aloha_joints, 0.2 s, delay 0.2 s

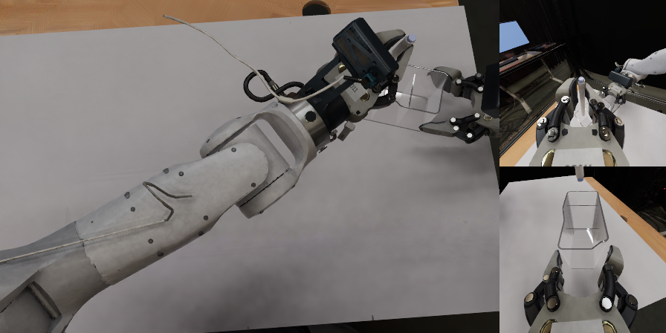R joints -42 -38 9 -43 -77 -55 -62, 471 -279 52, 30 92 -25, 95 -31 0, 66. L joints 49 -81 -21 -84 58 8 -2, 478 -193 248, 56 -83 0, -82 -55 -15, 12. Camera 167 19 921, 25 -2 -97, -8 -100 0
[0.862, -1.412, -0.370, -1.474, 1.011, 0.144, -0.041, 0.09, -0.731, -0.668, 0.154, -0.746, -1.351, -0.962, -1.074, 0.52]

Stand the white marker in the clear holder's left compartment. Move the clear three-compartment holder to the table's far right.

[0.913, -1.437, -0.329, -1.351, 1.042, 0.133, 0.096, 0.00, -0.731, -0.668, 0.154, -0.746, -1.351, -0.961, -1.074, 0.36]
